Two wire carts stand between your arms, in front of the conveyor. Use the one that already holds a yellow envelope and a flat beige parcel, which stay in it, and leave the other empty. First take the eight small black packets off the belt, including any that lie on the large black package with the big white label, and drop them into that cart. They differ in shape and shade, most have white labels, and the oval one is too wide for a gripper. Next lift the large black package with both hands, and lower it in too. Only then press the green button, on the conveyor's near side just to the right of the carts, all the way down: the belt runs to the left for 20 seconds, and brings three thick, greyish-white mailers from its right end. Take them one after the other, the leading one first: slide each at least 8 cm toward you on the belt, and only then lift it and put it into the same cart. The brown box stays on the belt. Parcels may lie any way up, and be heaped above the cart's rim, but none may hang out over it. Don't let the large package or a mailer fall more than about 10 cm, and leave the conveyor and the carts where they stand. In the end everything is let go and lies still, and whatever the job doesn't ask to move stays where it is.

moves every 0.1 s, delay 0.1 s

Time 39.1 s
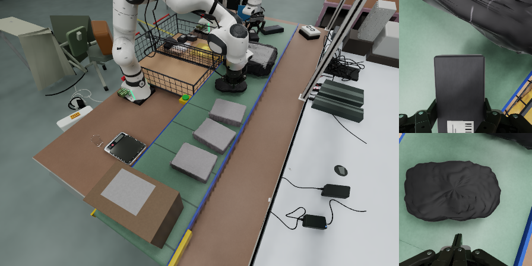C553 R546664457515595526599487490000e439559494 L592664604500600501400500494065e539540693

L436499527499510500490
L437499525500510500490
L437499523500510500490
L435498521499510500490
L436498520499509500490
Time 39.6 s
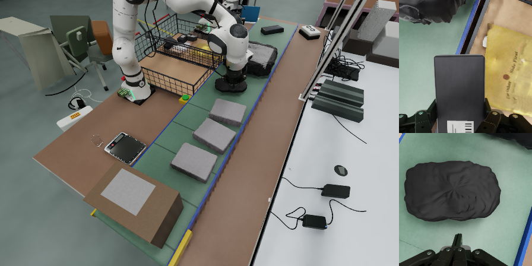C553 R546664457515595526599487490000e439559494 L559663616500600500401500514065e513536708

L435499518500509500490
L434500516500510500490
L434499513500510500490
L435499512500510500490
L434499508500509500490
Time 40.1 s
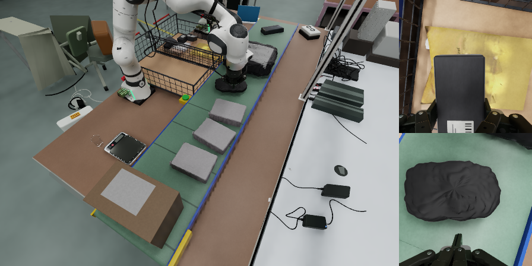C553 R546664457515595526599487490000e439559494 L524663624501600500406501533065e501539726

L434500506500509501490
L433499504500510500490e504500505
L433499504501510500490
L433502503501509500490
L435505502500509500490
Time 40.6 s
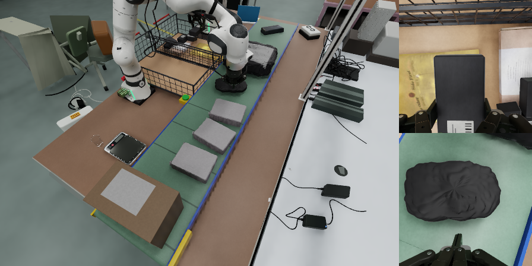C553 R546664457515595526599487490000e439559494 L489663627500600500414500550065e501540730

L443517502500508500490
L451528502500505500490
L467540501
L482537500500500499490
L489526500500500500490
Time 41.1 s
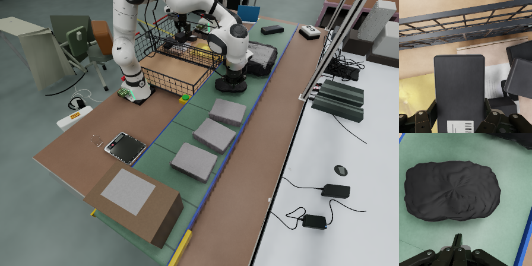C553 R546664457515595526599487490000e439559494 L464675629500600500419500559065e501538714

L491519499
L491519501
L496513502500500499526
L498503501500500499526
L498496501501500500526
